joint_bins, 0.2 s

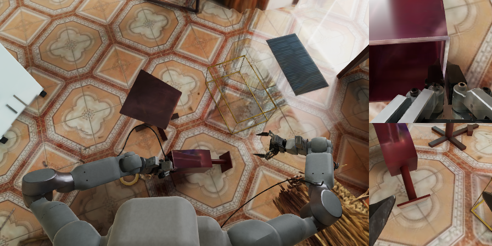R joints -31 33 -15 39 43 31 -84, 455 -419 258, 26 81 -53, 96 -27 6, 101. L joints 9 -47 70 -95 -38 18 20, 351 -17 170, 5 -63 -77, -100 -7 0, 4. Camera 40 -46 1511, 40 -2 -92, -3 -100 1

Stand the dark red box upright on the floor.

120 114 137 138 151 118 129 255 122 133 122 114 121 134 129 0
